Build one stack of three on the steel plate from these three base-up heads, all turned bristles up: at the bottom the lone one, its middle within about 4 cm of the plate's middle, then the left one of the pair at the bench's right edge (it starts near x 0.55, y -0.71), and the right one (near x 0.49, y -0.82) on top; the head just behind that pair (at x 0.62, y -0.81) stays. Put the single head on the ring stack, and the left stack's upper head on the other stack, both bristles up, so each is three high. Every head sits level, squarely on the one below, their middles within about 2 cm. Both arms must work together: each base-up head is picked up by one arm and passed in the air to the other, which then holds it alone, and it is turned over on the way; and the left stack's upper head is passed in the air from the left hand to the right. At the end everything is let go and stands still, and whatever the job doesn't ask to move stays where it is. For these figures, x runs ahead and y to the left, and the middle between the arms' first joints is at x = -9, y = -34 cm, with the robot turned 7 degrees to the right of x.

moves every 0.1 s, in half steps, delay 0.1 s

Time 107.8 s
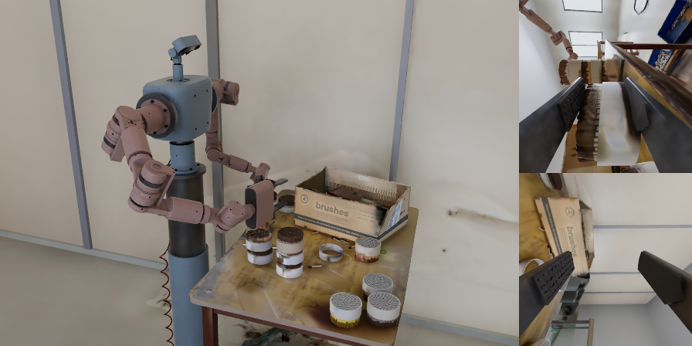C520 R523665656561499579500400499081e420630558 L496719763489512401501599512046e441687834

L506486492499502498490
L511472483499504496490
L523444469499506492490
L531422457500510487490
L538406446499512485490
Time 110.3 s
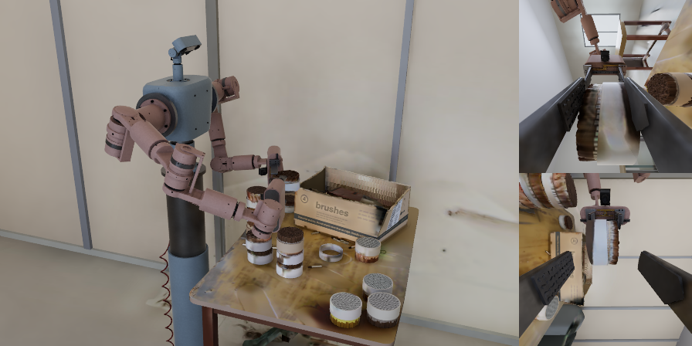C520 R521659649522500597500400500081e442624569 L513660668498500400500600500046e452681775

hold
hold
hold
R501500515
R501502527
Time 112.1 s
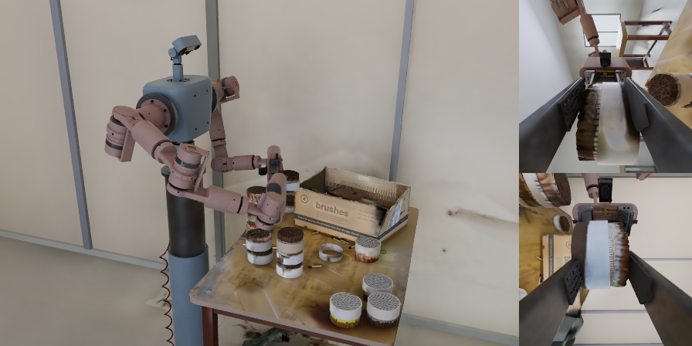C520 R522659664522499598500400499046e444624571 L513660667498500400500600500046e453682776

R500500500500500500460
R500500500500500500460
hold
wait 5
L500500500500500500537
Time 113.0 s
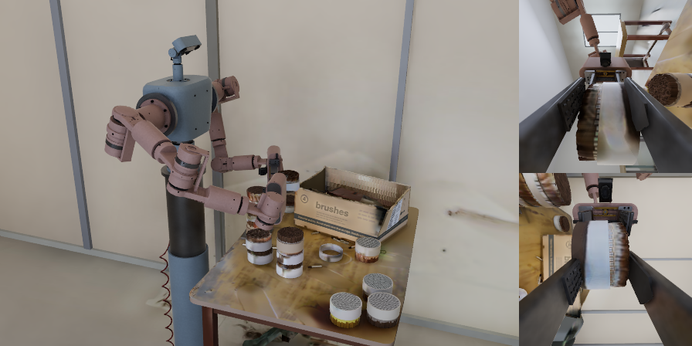C520 R522659664522499598500400500046e444624571 L513660667498500400500600500046e453682776

L500500500500500500537
L500500500500500500526
hold
hold
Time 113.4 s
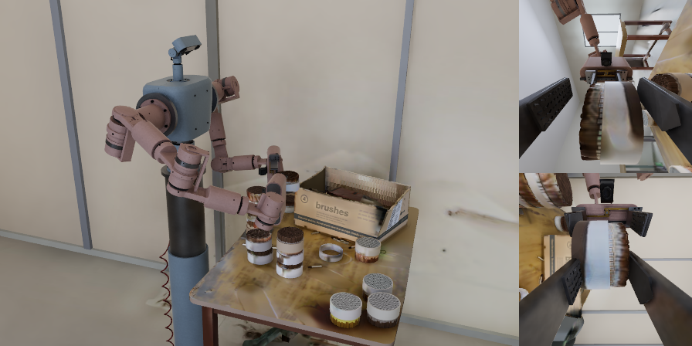C520 R522660663522500598500400500046e444624571 L513660667498500400500600500082e453682777

hold
L492500518
L482500534
L479504567e487528566
L478504593e489534589
R491510499496500501490 L500508608
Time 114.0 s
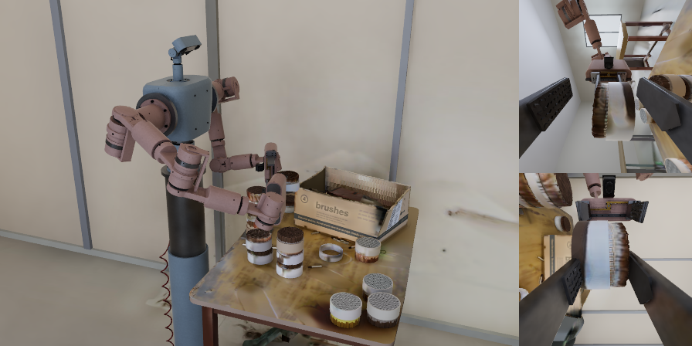C520 R522660663522500598500400500046e444624571 L510659677499499400500600499082e451685784

R482522496490500501490 L525506612
R465544491480500505490 L528506584
R451562488472500506490 L519504555
R437578484464500506490 L507502525
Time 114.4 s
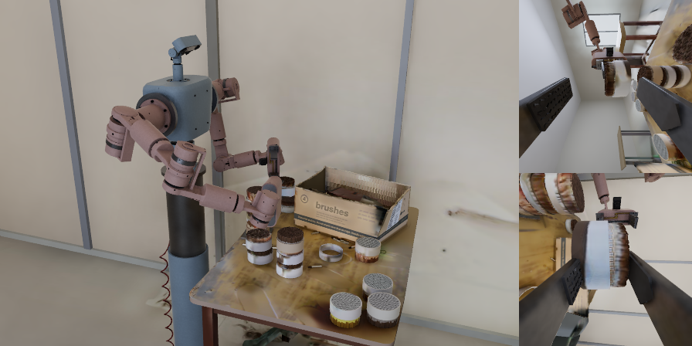C520 R517667663521510597502401510046e441620567 L513659697499499400501600499082e453689797

R428588481459500510490 L503502508
R434580481463500509490
R441568485468500505490
R460546489478500504490
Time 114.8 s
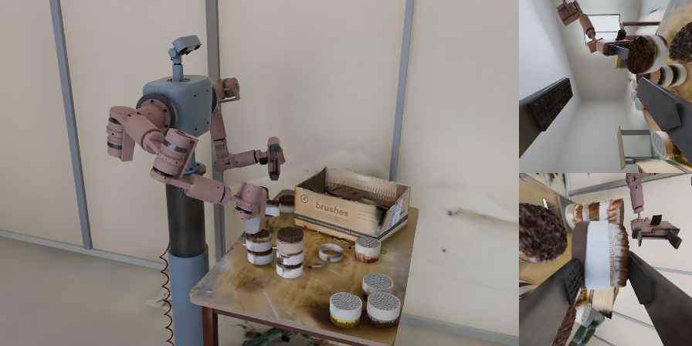C520 R503684660520538590509407537046e436610561 L514660699499500400501600500082e454689799

R474530492486498503490
R489514498494500500490
R496504501
hold
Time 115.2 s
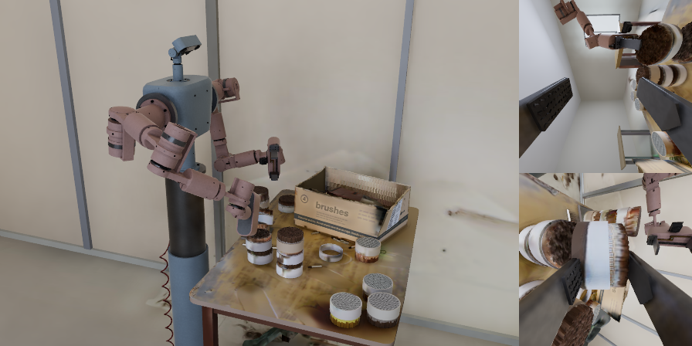C520 R498690658519546587510411545046e435606560 L514660699499500400501600500082e454689799

hold
hold
R501512504
R503522508
R502536512
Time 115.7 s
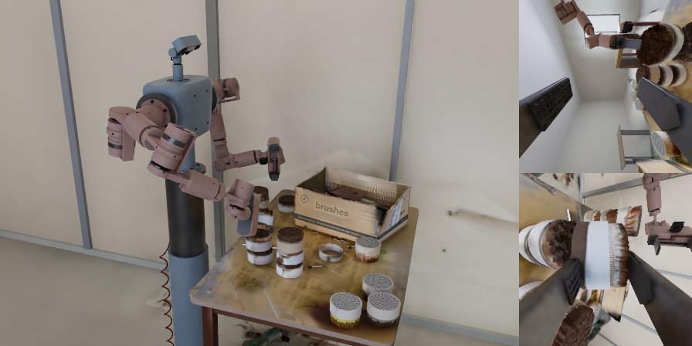C520 R498691659520546587510411545046e435608561 L514660699499500400501600500082e454689799

R502544516
R500536511
R498522505
R499510503
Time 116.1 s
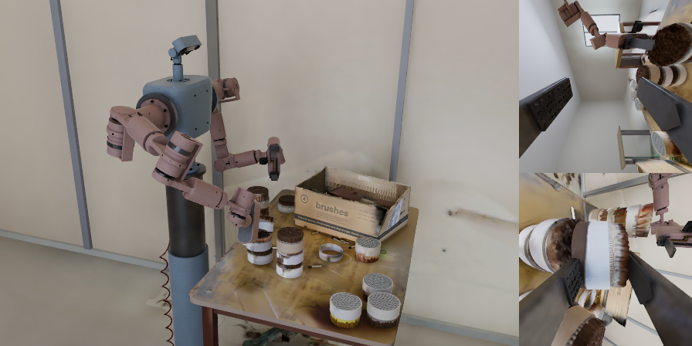C520 R499699661520546587510411545046e437613562 L514660699499500400501600500082e454689799

hold
hold
hold
R502500499500500500522
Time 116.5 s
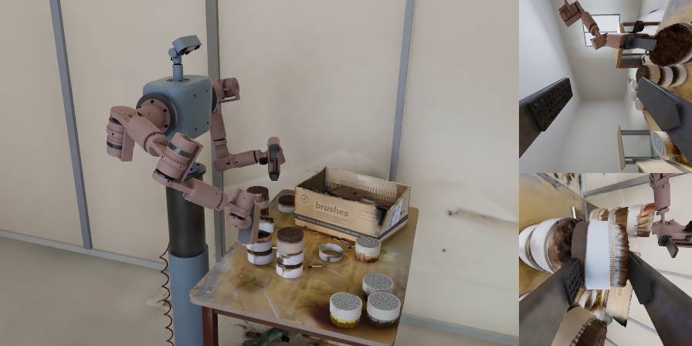C520 R499699661520546587510411545046e437614563 L514660699499500400501600500082e454689799

R500500500500500500522
R500500500500500500515
hold
hold
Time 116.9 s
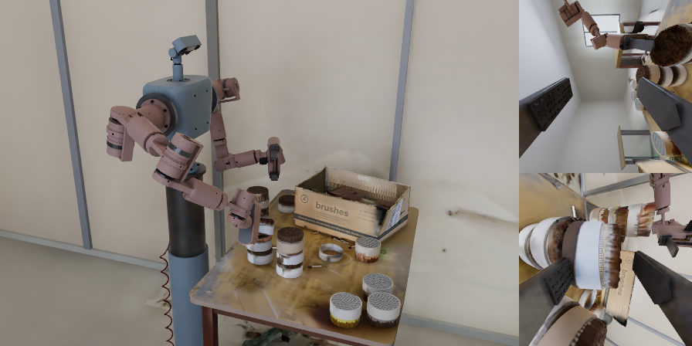C520 R499699661520546587510411545067e437614563 L514660699499500400501600500082e454689799

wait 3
R498502494
R498504488
R496506482
R495508479
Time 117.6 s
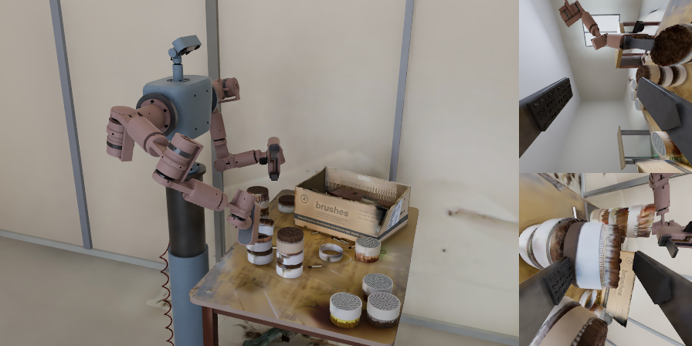C520 R499700660520546587510411545067e437614562 L514660699499500400501600500082e454689799

R494508472
R493508469
R493504462
R492502458
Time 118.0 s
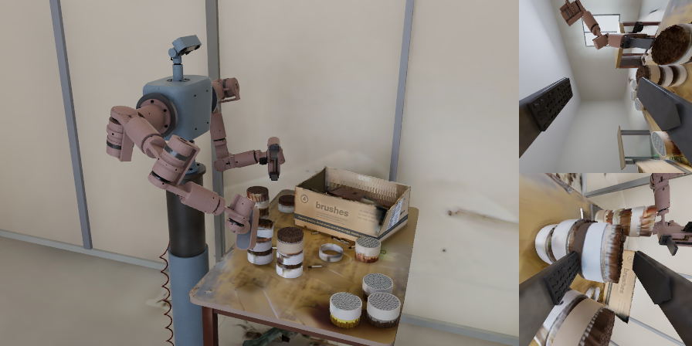C520 R497701654520545587510411544067e434615561 L514660699499500400501600500082e454689799

R492492458
R492484458
R493476456
R491472457
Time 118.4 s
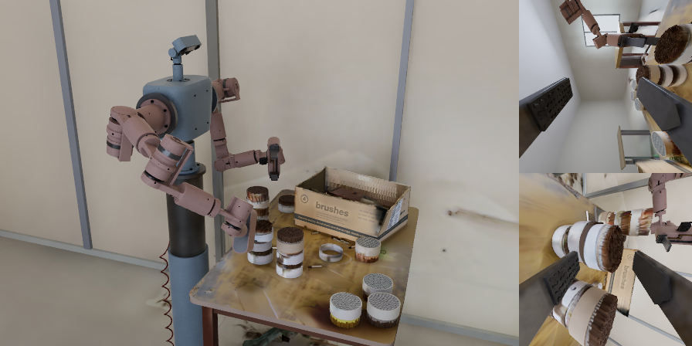C520 R495699646520545587510411544067e430613558 L514660699499500400501600500082e454689799

R493472462
R495474468
R496482478
R497488484
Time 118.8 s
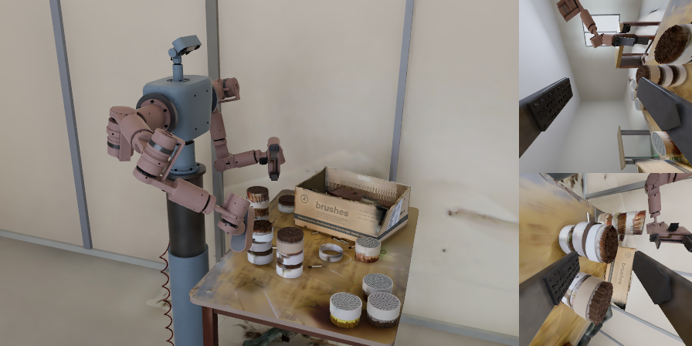C520 R494693639520545587510411544067e426609556 L514660699499500400501600500082e454689799

R499494492
hold
hold
hold
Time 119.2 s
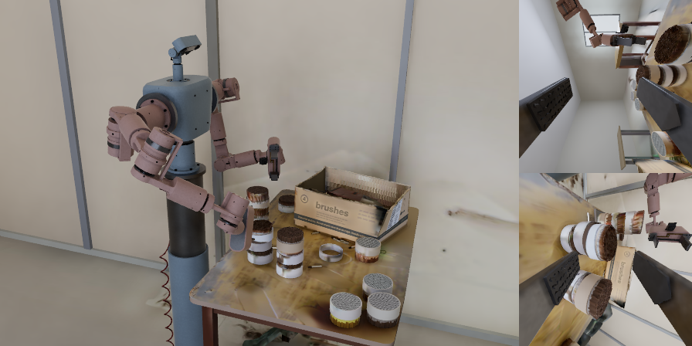C520 R494692637520545587510411544067e425608555 L514660699499500400501600500082e454689799

hold
hold
hold
hold
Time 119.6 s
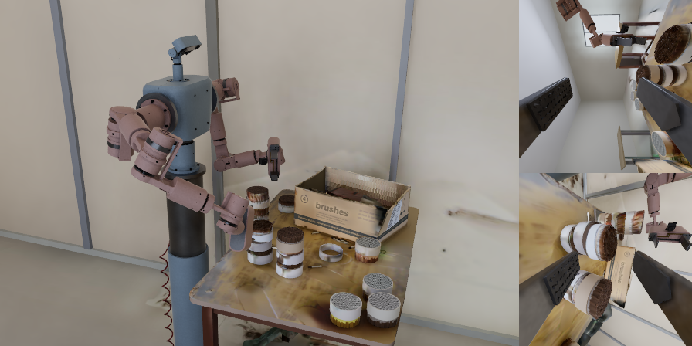C520 R494692637520545587510411544067e425608555 L514660699499500400501600500082e454689799

hold
hold
hold
hold
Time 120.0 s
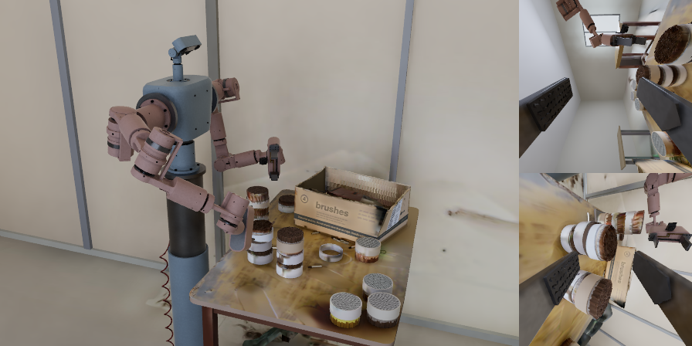C520 R494692637520545587510411544067e425608555 L514660699499500400501600500082e454689799

hold
hold
hold
hold
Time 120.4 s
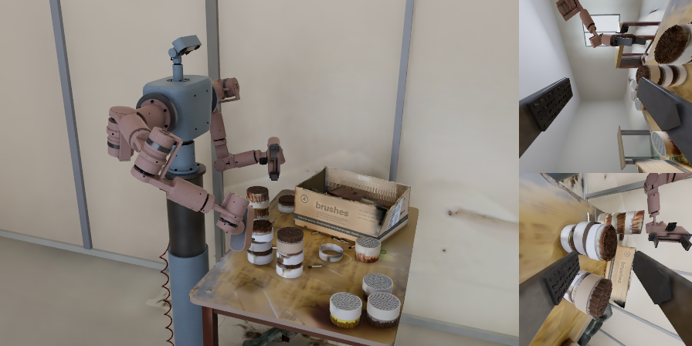C520 R494692637520545587510411544067e425608555 L514660699499500400501600500082e454689799

done
